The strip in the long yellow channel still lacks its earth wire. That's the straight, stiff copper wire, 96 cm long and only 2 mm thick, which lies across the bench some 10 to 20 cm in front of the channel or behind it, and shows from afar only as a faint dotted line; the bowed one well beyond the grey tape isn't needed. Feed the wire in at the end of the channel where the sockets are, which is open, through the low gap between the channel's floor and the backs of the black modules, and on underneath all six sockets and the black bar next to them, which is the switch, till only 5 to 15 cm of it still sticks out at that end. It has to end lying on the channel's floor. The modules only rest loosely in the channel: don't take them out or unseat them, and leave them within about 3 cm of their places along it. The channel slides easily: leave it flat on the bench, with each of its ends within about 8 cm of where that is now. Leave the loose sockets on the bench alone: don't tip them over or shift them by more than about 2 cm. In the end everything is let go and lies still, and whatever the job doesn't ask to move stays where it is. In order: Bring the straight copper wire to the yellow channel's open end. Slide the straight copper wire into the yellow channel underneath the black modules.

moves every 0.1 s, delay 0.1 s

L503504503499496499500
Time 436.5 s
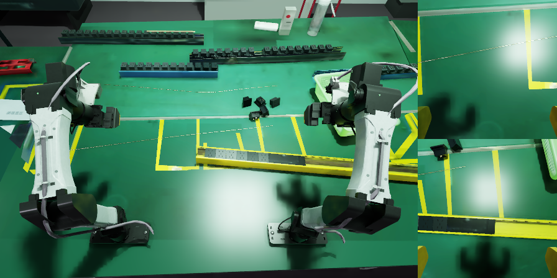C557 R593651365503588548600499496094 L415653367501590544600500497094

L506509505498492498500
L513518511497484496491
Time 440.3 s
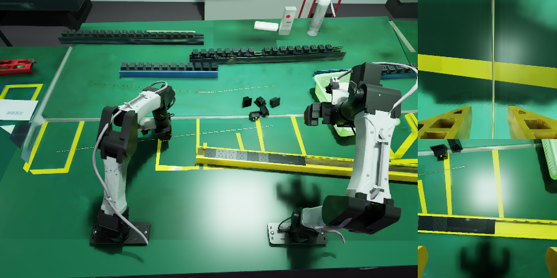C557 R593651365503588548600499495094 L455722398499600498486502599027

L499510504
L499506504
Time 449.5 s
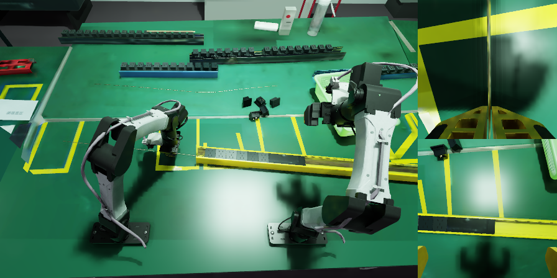C557 R593651365503588548600499495094 L466722377496600502512498599002

L511509497499495505500
L504510497499497504500
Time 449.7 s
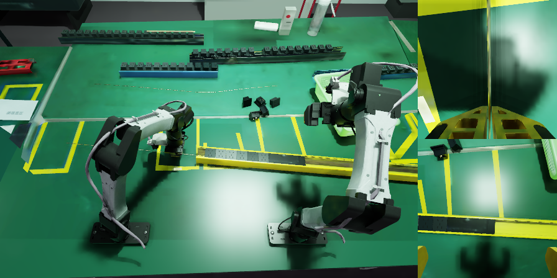C557 R593651365503588548600499495094 L469721376496600502510498599002

L500510497499498505500
L499511497498498505500
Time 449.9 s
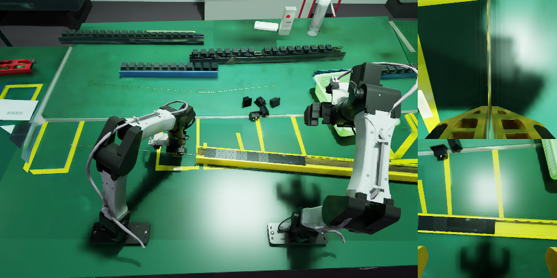C557 R593651365503588548600499495094 L470721376496600502509498600002

L499511497498499505500
L499511497498499504500
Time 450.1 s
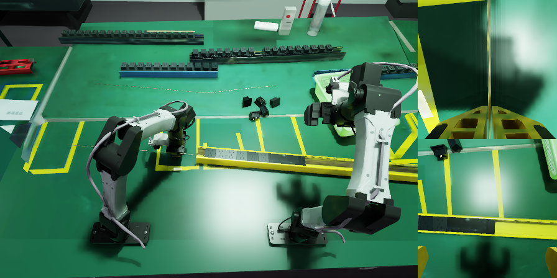C557 R593651365503588548600499495094 L470722376495600502508498600002

L499508497499499504500
L499504498
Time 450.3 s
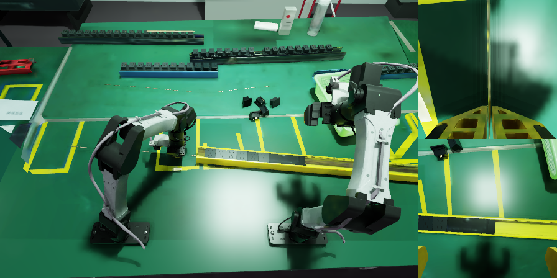C557 R593651365503588548600499495094 L470723376494600501508499600002

L499503499
L498502500
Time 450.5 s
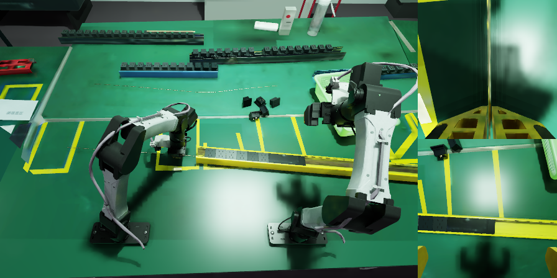C557 R593651365503588548600499495094 L470724376492600501508499600002

L498501500
hold
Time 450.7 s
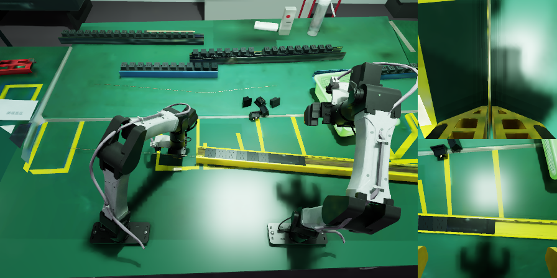C557 R593651365503588548600499495094 L470724376491600501507500600002

L499500500499500500524
L500500500499500499524
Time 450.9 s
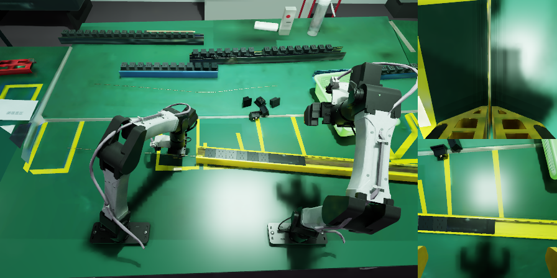C557 R593651365503588548600499495094 L470724376491600501507500600007

L494494501499501495513
L488488502498501492500
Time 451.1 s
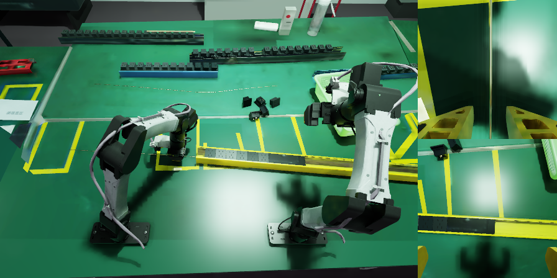C557 R593651365503588548600499495094 L469724375490600501508500600025

L471486502498502491500
L456484502499502490500
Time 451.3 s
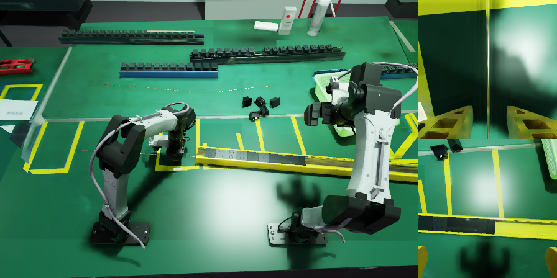C557 R593651365503588548600499495094 L467724376492600499507501600025

L440486502500503492500
L432489503500505493500
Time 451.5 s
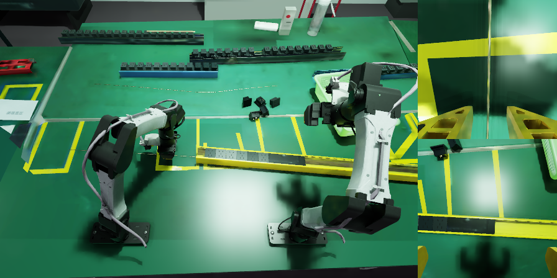C557 R593651365503588548600499495094 L458722377494600498504503600025

L428493504501506495500
L427495505502507495500
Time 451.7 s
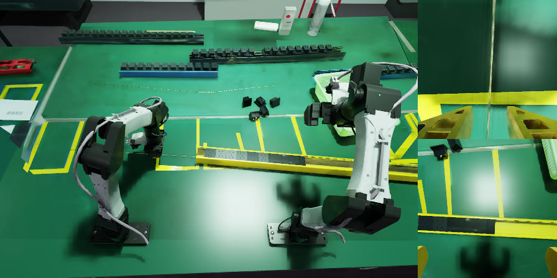C557 R593651365503588548600499495094 L445722378496600496502504600025

L427495505503508495500
L426495506503509496500
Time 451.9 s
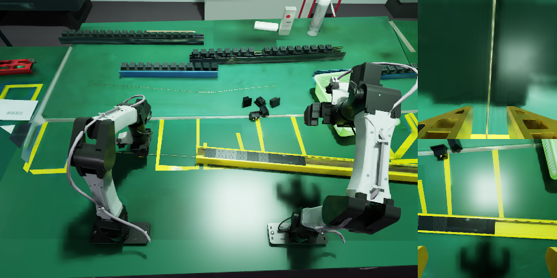C557 R593651365503588548600499495094 L432722379496600495501505600025

L427495506503509496500
L427495509503509496500
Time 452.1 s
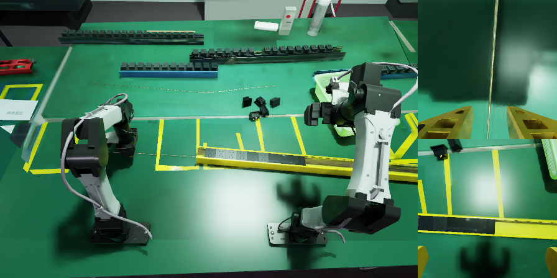C557 R593651365503588548600499495094 L418722379497600495501505600025

L426496511503509497500
L426500509502509497500
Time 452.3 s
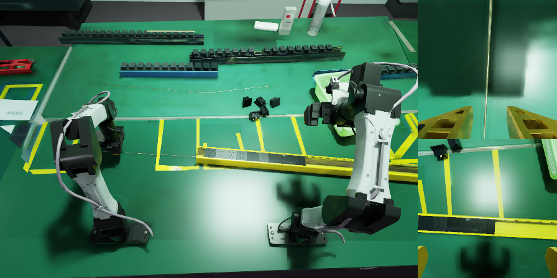C557 R593651365503588548600499495094 L405721381498600498502502600025

L428502507501508497500
L428503508502508497500
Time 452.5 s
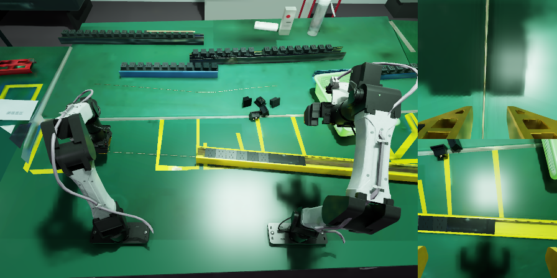C557 R593651365503588548600499495094 L391721383498600497502503600025

L437504508502508497500
L445505507502507497500
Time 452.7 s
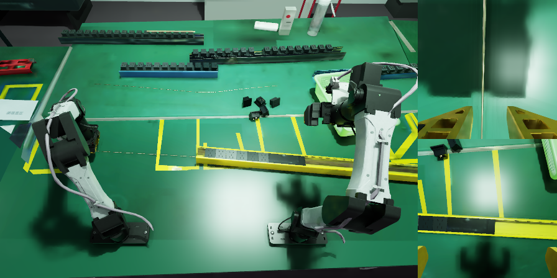C557 R593651365503588548600499495094 L379722384498600497503503600025

L462504506502507497500
L474503505503506497500
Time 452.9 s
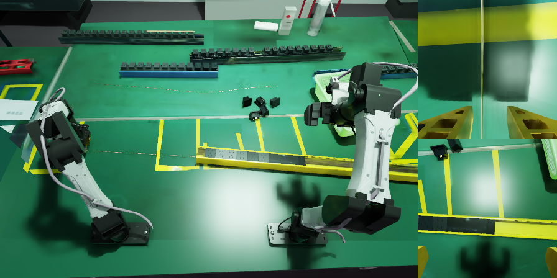C557 R593651365503588548600499495094 L369723385499600497504503600025

L488501503502505497500
L495500502502504498500
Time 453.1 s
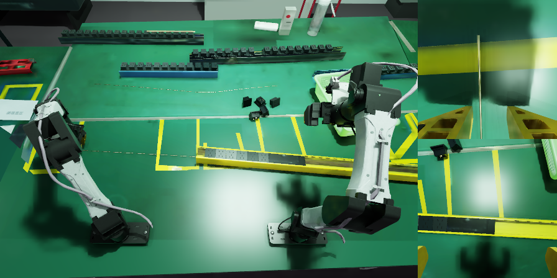C557 R593651365503588548600499495094 L365724385499600497506503600025

L499499502502503498500
L499500501502502498500
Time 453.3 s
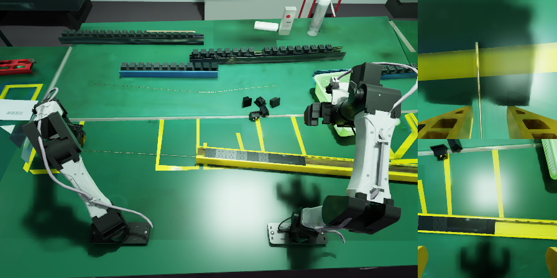C557 R593651365503588548600499495094 L365724385499600497508503600025

L499499502503501498500
L499499502503501498500
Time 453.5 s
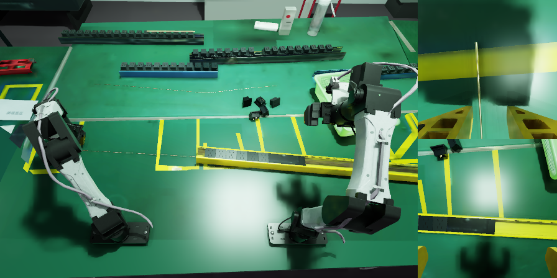C557 R593651365503588548600499495094 L365724385499600497508503600025

L500499500502501497500
L499499500
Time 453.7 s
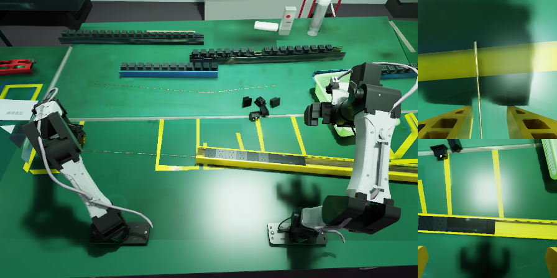C557 R593651365503588548600499495094 L365724385500600497509503600025

hold
hold
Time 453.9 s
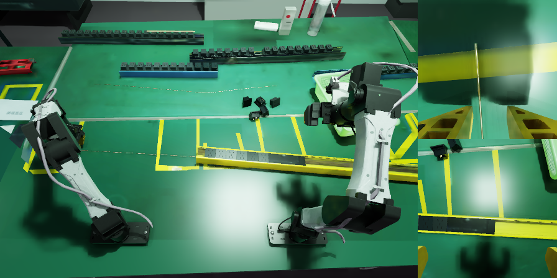C557 R593651365503588548600499495094 L365723385501600498509502600025

hold
hold
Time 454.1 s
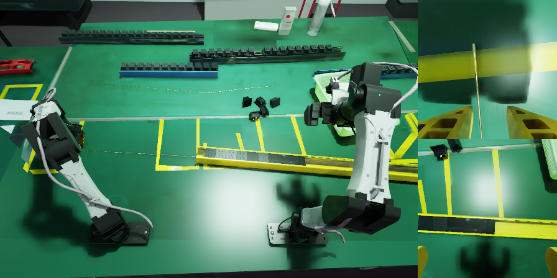C557 R593651365503588548600499495094 L365723386501600499509501600025

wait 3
L495502497
L490504495500499501500
L488505493
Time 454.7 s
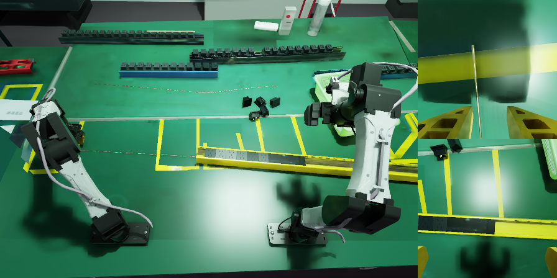C557 R593651365503588548600499495094 L364723385501600499509501600025

L488505493
L493507496
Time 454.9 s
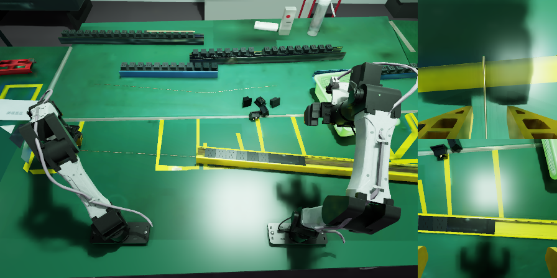C557 R593651365503588548600499495094 L362724384502600499508501600025

L496508499
L499507500
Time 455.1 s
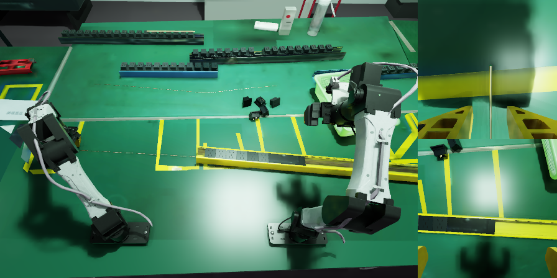C557 R593651365503588548600499495094 L361724383502600499508501600025

L500508500
L501507499
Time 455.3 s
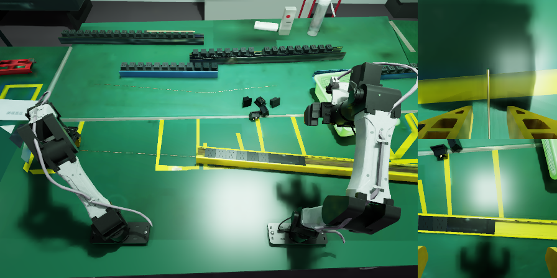C557 R593651365503588548600499495094 L360725384501600499508501600025

L501506498
L502505498
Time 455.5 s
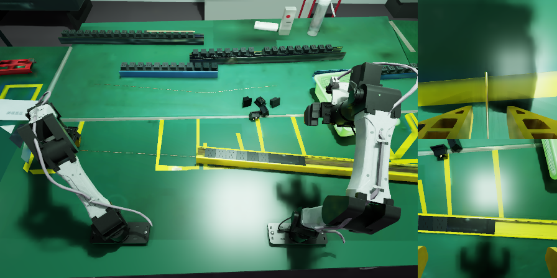C557 R593651365503588548600499495094 L360725384501600500508500600025

L501505498
L501505498
L502505498
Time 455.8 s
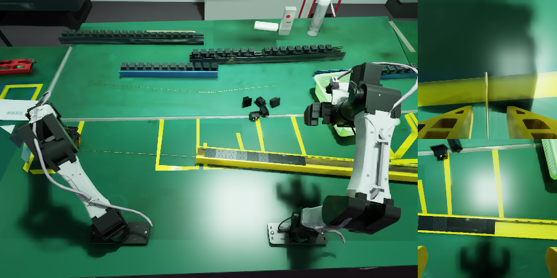C557 R593651365503588548600499495094 L360725384501600500508500600025

L502504497
L502504497
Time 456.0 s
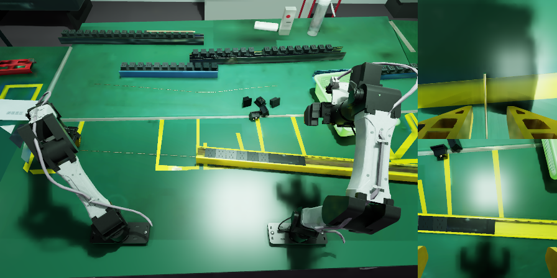C557 R593651365503588548600499495094 L360726384501600500508500600025

L501502498
L501502498499500500489
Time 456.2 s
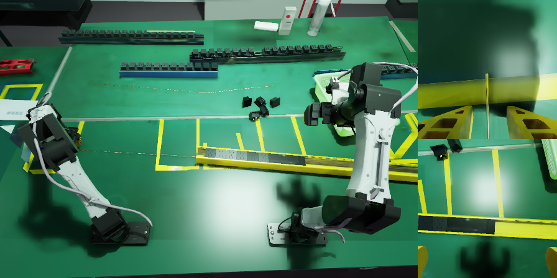C557 R593651365503588548600499495094 L360726384501600500508500600025

L501501498499500500489
L501501498498500500480
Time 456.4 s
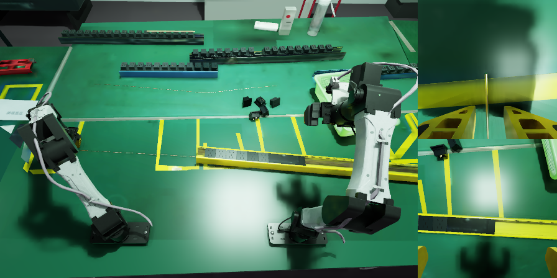C557 R593651365503588548600499495094 L360726384501600500508500600018

L501501498498500500485
L501501498
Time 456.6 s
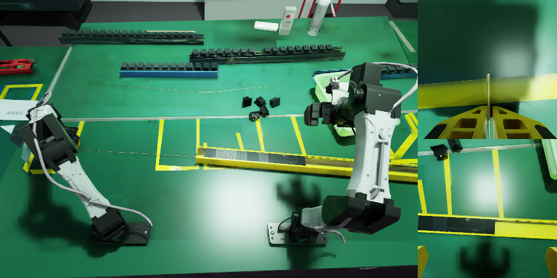C557 R593651365503588548600499495094 L360726384501600500508500600002

L501501498
hold
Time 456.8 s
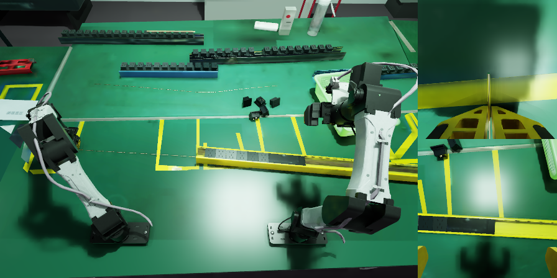C557 R593651365503588548600499495094 L360726384501600500508500600001

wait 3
L500497499
L499494499
L499493500
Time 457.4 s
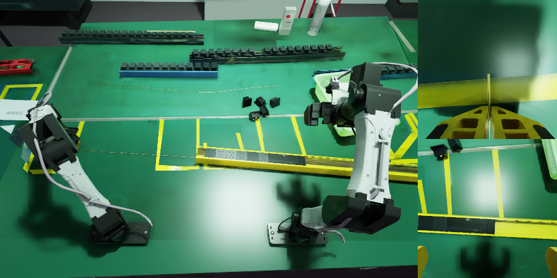C557 R593651365503588548600499495094 L360726383501600498508502600001

L499491504
L499491506503500501500
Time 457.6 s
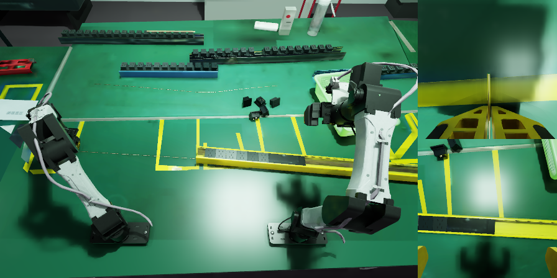C557 R593651365503588548600499495094 L360726382501600496508504600001

L499491507504500501500
L498491508504500501500
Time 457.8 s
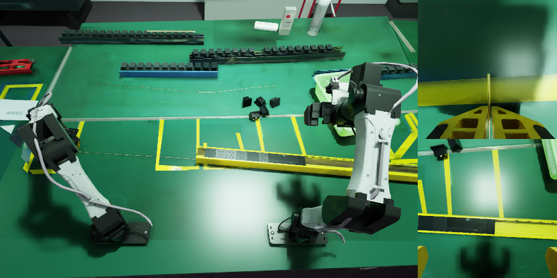C557 R593651365503588548600499495094 L360726382501600495508505600001

L498491507504500501500
L498491507504500501500
L498491507504500501500
L499492506504500500500
L499492506504500500500
L499492506504500500500
L500492506504500500500
L500493505503500500500
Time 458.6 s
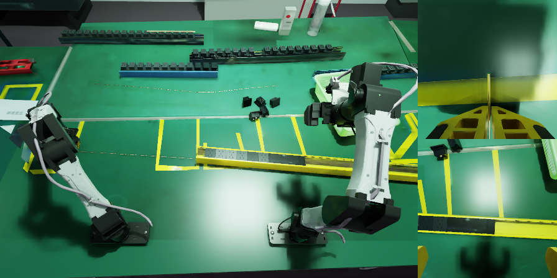C557 R593651365503588548600499495094 L360726382501600496508504600001

L500494504
L500494503
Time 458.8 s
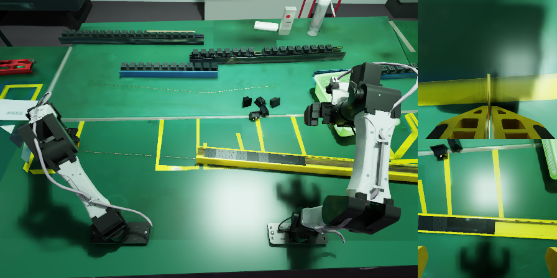C557 R593651365503588548600499495094 L360725382501600496508504600001

L500495502
L500496502
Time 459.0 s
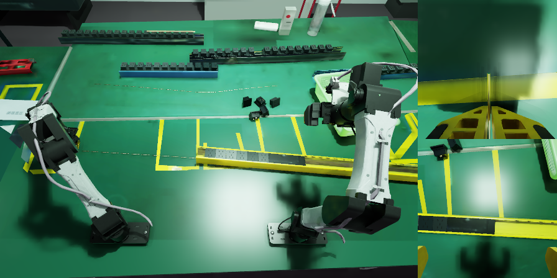C557 R593651365503588548600499495094 L360725383501600497508503600001

L500497501
hold
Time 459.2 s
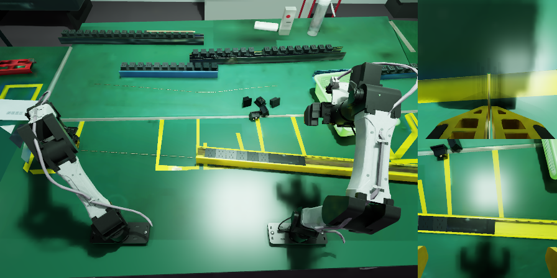C557 R593651365503588548600499495094 L360725383501600498508502600001

hold
hold
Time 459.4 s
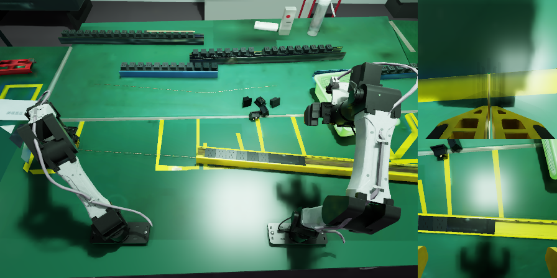C557 R593651365503588548600499495094 L360724383500600498508502600001

L508500499500500500509
L517501498
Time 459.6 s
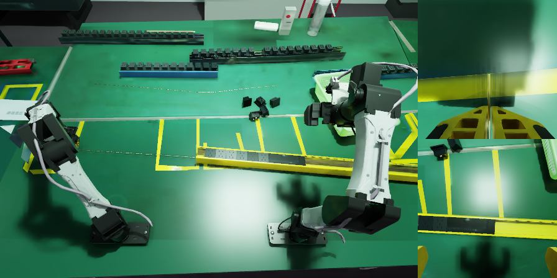C557 R593651365503588548600499495094 L360724383500600498508502600001

L534502494
L549505492
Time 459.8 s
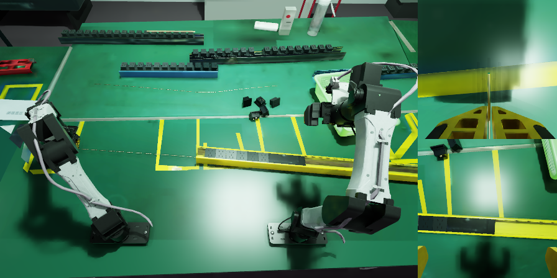C557 R593651365503588548600499495094 L362723384500600501509499600001

L561506490497499500500
L566506489497498500500
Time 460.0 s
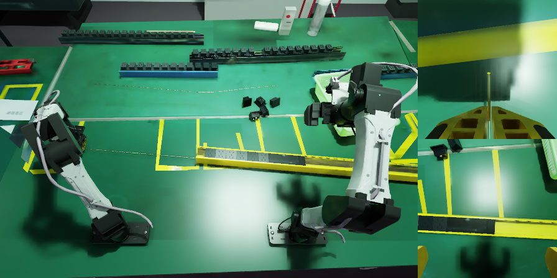C557 R593651365503588548600499495094 L371723383500600501511499599002

L567506487496497500500
L566507487496496501500
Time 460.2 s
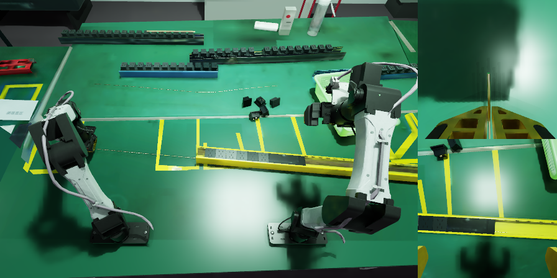C557 R593651365503588548600499495094 L382722383500600502512498599002

L564509486496496501500
L563509485496495501500
